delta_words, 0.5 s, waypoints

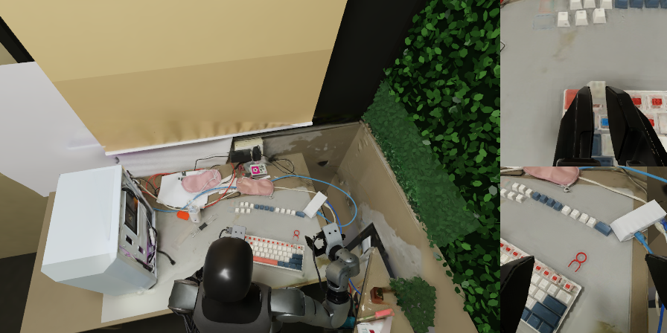R 245 950 308, -31 60 74, 93 5 35, 82. L -32 1089 348, 14 65 75, 98 1 -19, 12. Camera 1145, 0 85 52, 100 -1 0

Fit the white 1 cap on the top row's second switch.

R right 0 L left 1 down 2 near 2 tipright 1 close 12
